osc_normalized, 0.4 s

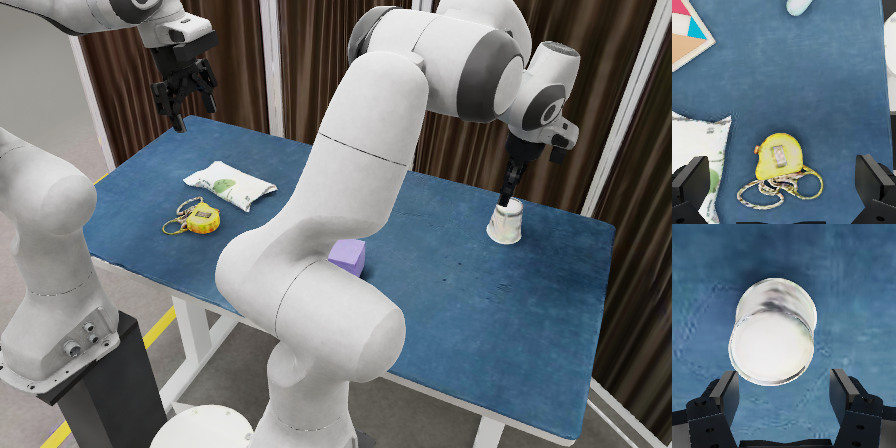R 661 -350 116, -1 9 -100, -100 -7 0, 54. L 353 216 283, -1 -25 -97, -100 0 1, 85. Camera -407 -507 856, 68 36 -64, 48 -88 1

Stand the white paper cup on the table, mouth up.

[0.039, -0.069, -0.083, -0.148, -0.006, -0.004, -0.99, 0.000, 0.000, 0.000, 0.000, 0.000, 0.000, -1.00]
